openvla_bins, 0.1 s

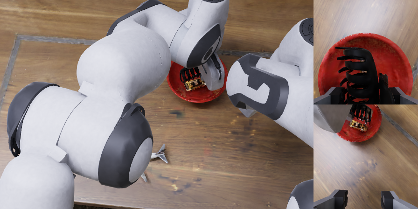R 256 -23 1086, -9 36 93, 77 -57 30, 40. L 108 -99 1212, -1 46 89, -34 -83 43, 49. Camera 1135, 0 -46 -89

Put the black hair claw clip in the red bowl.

128 128 128 128 128 128 137 128 132 136 128 128 128 136
